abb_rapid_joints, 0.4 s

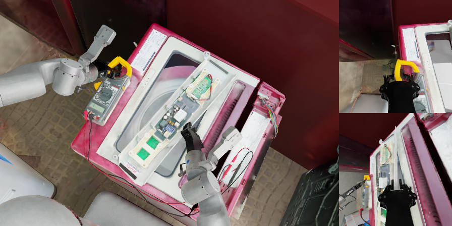R joints 16 32 -40 -110 101 13 -48, 475 -41 32, 67 42 -62, -12 -75 -64, 20. L joints -73 59 94 -97 -111 26 39, 531 290 29, 58 -1 -81, -2 -100 0, 25. Camera 180 -137 1134, 26 16 -95, 49 -87 -1
T_ROB_R: MoveAbsJ [16.2,32.4,-39.6,-110.2,100.7,12.9,-48.0], vmax, fine, tool0;
T_ROB_R: g_MoveTo 19.6;
T_ROB_L: MoveAbsJ [-73.4,59.1,94.1,-97.2,-111.5,26.5,39.2], vmax, fine, tool0;
T_ROB_L: g_MoveTo 24.7;

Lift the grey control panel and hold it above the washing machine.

T_ROB_R: MoveAbsJ [16.4,32.3,-39.7,-109.9,100.9,13.0,-48.4], vmax, fine, tool0;
T_ROB_R: g_MoveTo 0.0;
T_ROB_L: MoveAbsJ [-73.2,59.2,94.2,-97.0,-111.2,26.3,38.9], vmax, fine, tool0;
T_ROB_L: g_MoveTo 40.1;
